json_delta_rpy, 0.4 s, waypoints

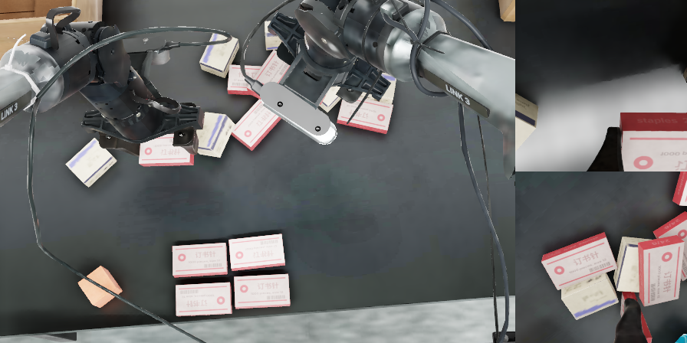R 350 -62 131, 21 0 -98, 58 80 13, 52. L 291 137 70, -9 -19 -98, -9 -98 20, 68. Camera -3 -1 853, 31 3 -95, -3 -100 -4

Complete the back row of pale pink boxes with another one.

{"right": {"position": {"x": 25.7, "y": 6.8, "z": -5.8}, "rotation": {"roll": -2.9, "pitch": -0.5, "yaw": 6.5}}, "left": {"position": {"x": 3.1, "y": 9.7, "z": 3.1}, "rotation": {"roll": 0.4, "pitch": -0.8, "yaw": 3.1}, "grip": 0.61}}
